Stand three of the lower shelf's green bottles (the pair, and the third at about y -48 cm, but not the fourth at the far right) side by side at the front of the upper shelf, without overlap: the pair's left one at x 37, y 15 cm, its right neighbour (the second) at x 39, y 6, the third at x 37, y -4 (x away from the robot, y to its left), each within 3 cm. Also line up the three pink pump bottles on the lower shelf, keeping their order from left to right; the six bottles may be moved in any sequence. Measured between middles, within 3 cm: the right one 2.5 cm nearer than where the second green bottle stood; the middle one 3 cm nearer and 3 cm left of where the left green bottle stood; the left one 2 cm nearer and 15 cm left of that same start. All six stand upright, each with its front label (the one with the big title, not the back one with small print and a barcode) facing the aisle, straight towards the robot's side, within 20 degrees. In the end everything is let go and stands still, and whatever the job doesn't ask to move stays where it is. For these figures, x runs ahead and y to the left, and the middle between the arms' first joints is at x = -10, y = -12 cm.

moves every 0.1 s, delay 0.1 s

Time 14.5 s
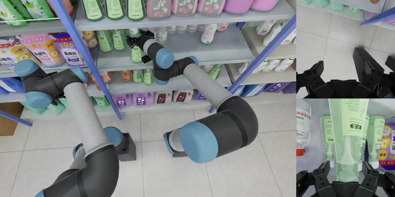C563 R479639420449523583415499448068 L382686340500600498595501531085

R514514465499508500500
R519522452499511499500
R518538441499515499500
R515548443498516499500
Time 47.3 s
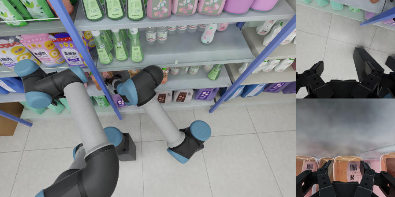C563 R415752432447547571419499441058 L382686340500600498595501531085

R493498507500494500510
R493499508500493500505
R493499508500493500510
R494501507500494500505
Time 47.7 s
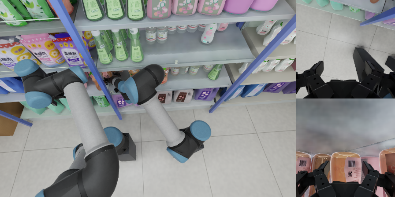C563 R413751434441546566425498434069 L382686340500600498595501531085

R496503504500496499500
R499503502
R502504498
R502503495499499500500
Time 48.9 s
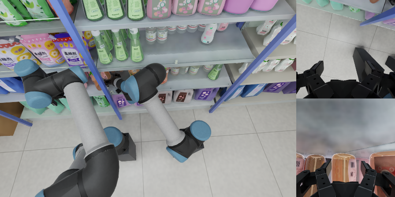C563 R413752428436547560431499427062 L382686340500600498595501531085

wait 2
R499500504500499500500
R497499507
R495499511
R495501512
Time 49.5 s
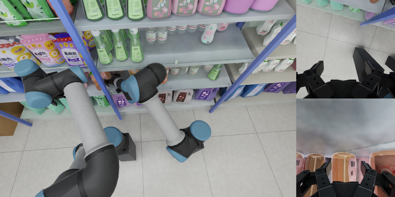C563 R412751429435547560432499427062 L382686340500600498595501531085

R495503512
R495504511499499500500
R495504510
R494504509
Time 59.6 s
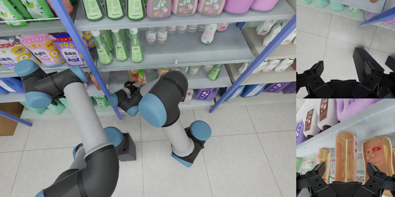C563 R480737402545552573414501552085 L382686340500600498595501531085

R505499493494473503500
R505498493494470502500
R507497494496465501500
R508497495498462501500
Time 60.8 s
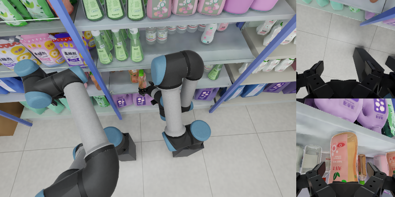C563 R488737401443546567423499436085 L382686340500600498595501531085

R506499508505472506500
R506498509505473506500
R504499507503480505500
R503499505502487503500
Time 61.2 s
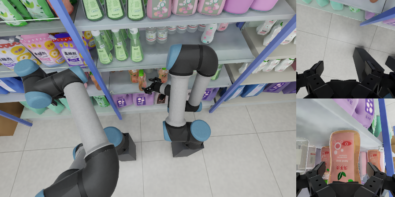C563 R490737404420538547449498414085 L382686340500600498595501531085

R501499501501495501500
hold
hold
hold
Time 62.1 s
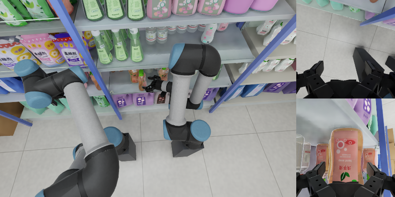C563 R488737406418537544453499412085 L382686340500600498595501531085

R480500509
R484501508
R490501504
R494501502
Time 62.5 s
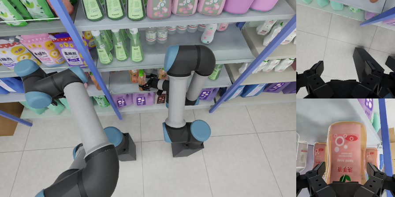C563 R482736410418537544453499412085 L382686340500600498595501531085

R498501500499500500460
R498501500499500500460
R498500499500500500460
R499500499500500500460
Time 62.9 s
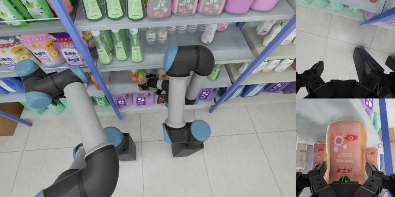C563 R481736410418537544453498412080 L382686340500600498595501531085

R499495499500500500460
R499491499500500500460
R499491499
R500496499
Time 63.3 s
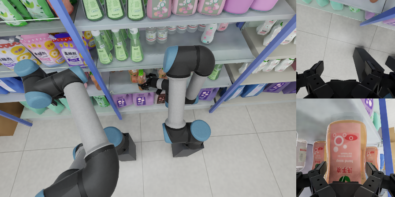C563 R481734410418537544452498412080 L382686340500600498595501531085

hold
hold
R495498496500502500490
R491498493500505500490
R478497486500513500490
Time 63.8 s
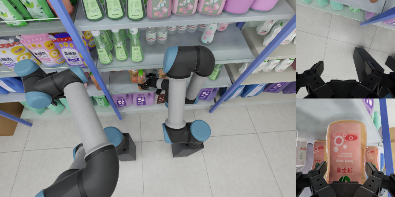C563 R480734409419537546450499413080 L382686340500600498595501531085

R470498482500520500490
R460498483500525500490
R458499489500525500490
R451499497500525500490
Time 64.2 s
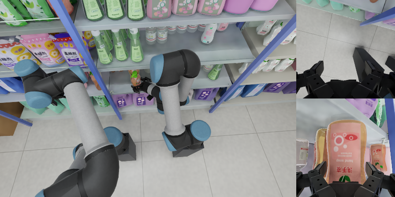C563 R468733404435537566428499430080 L382686340500600498595501531085

R448499501500525500490
R445500514500528500490
R445500524500531500490
R455501543500534500490
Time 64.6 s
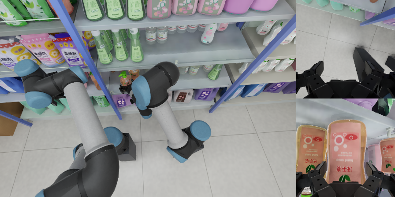C563 R449734408462538584409499459080 L382686340500600498595501531085

R466501554500534499490
R482505546500525499490
R489507529501516500490
R496507511501506501490
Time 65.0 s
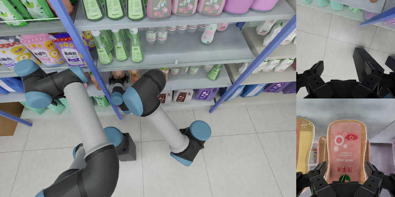C563 R440735423492538592400500491080 L382686340500600498595501531085

R497504505
R499501499500500500514
R500500499500500500506
R500499499500500500506
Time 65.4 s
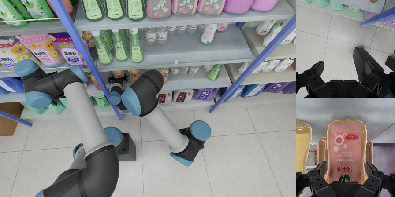C563 R439736424494538592400500493084 L382686340500600498595501531085

hold
hold
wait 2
R500499493
R501500486500499500500
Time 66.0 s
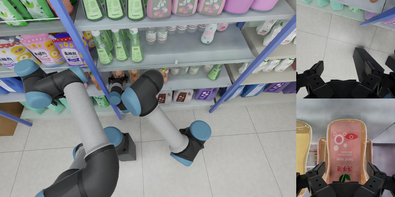C563 R439736424494538592400500493085 L382686340500600498595501531085

R502500475500496500500
R503500469500493500500
R515499457499492500500
R527498450499493500500
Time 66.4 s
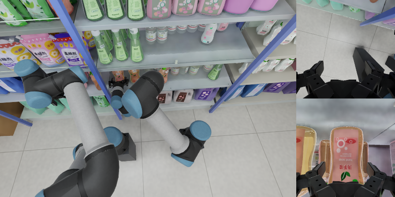C563 R441736414488538592401500487085 L382686340500600498595501531085

R549498454497495500500
R561499465496496499500
R573500482495496499500
R575500491495496499500
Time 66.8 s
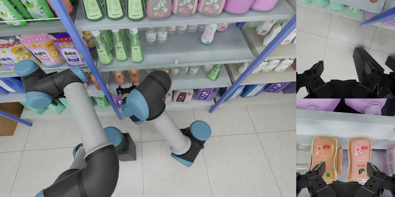C563 R461736399483542589402500481085 L382686340500600498595501531085

R576501502494496499500
R576502506494496499500
R576502513494496498500
R576502515494496498500
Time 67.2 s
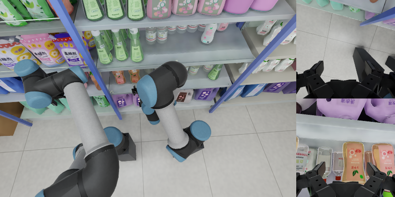C563 R489737401478549585403499476085 L382686340500600498595501531085

R575502517495494498500
R574502516497492499500
R567501516500489500500
R561502515501487501500
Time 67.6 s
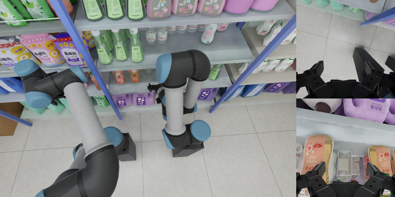C563 R517737408470552580406500465085 L382686340500600498595501531085

R549502514504483503500
R542501513507480504500
R527500510509479506500
R518499508509479506500
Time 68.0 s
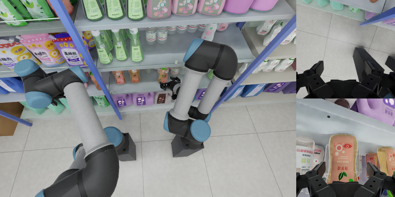C563 R531737412451545575416499446085 L382686340500600498595501531085

R507500504506485506500
R504499503505490504500
R501500501502496502500
hold
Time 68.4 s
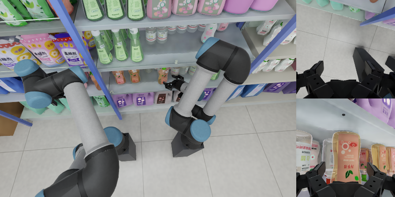C563 R532737413438537569426499433085 L382686340500600498595501531085

hold
hold
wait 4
R495501505
R490501510
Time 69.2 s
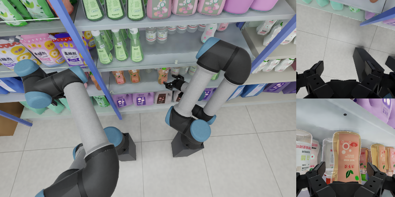C563 R532737414438537569426499433085 L382686340500600498595501531085

R482501518
R478501522
R478501521
R481501518
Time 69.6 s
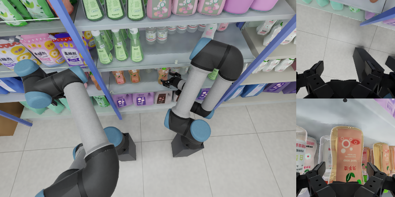C563 R525737421438537569426499433085 L382686340500600498595501531085

R489501510
R494501505
R498501500500500500460
R498500501500500500460
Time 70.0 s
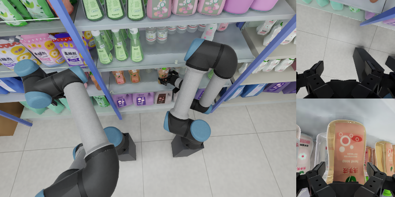C563 R523737424438537569425499433081 L382686340500600498595501531085

R498500500499500500460
R499500500499500500460
R499495499500500500460
R499491499500500500460
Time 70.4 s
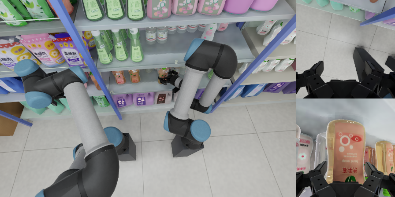C563 R523737424438537569425499433078 L382686340500600498595501531085

R499491499
R499495500
R499499499
R498499499
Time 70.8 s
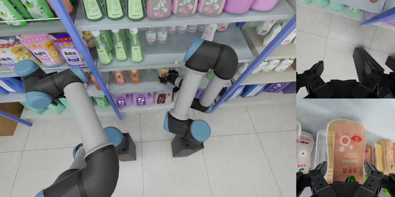C563 R523735424438537569425499433078 L382686340500600498595501531085

R499499499
R499499499
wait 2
R493497498500502500490
R486495495500505500490
R464495492500511500490
R449498491500516500490
R439501494500519500490
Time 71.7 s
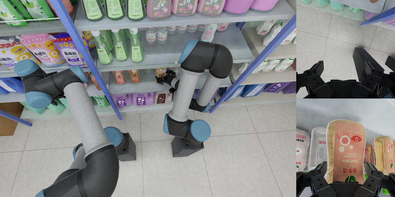C563 R510733421449537577416499445078 L382686340500600498595501531085

R444502498500518500490
R461506501500513500490
R476509502500509500490
R492509503500504500490
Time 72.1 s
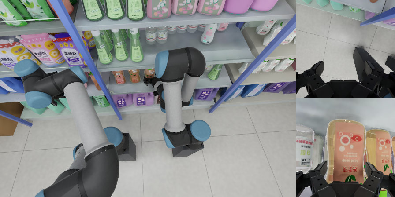C563 R496735421462537585409499459078 L382686340500600498595501531085

R495506502
R500503501500500500514
R500502500500500500507
R500501500500500500507
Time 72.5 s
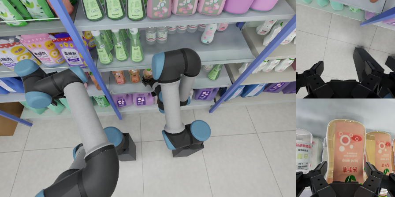C563 R496736421462537585409499460083 L382686340500600498595501531085

hold
hold
hold
R504501493
R507501486
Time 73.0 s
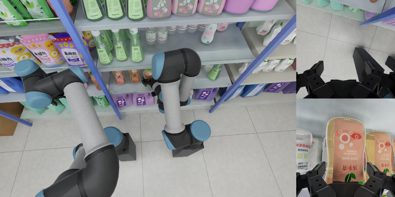C563 R496736421462537585409499459085 L382686340500600498595501531085

R511501475
R513501469
R512496455497503499500
R509490445495506498500
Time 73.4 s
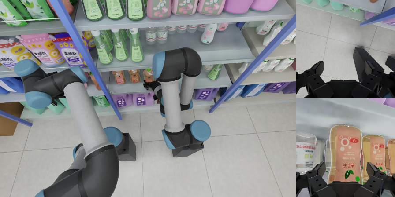C563 R500735410463538585408499460085 L382686340500600498595501531085

R504489451495506498500
R502491466497504498500
R500496485
R500498493
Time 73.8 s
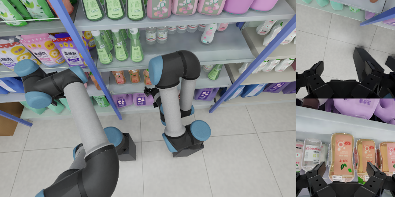C563 R501732396469542585406500466085 L382686340500600498595501531085

hold
hold
hold
hold
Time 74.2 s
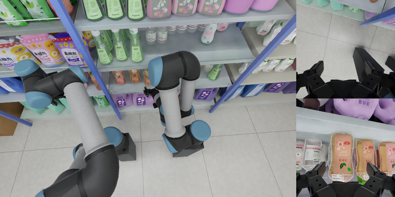C563 R501732396469542585406500466085 L382686340500600498595501531085

hold
hold
hold
hold
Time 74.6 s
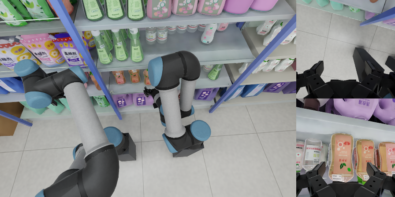C563 R501732396469542585406500466085 L382686340500600498595501531085

hold
hold
hold
hold
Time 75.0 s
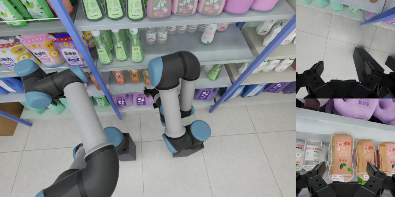C563 R501732396469543585406500466085 L382686340500600498595501531085

done
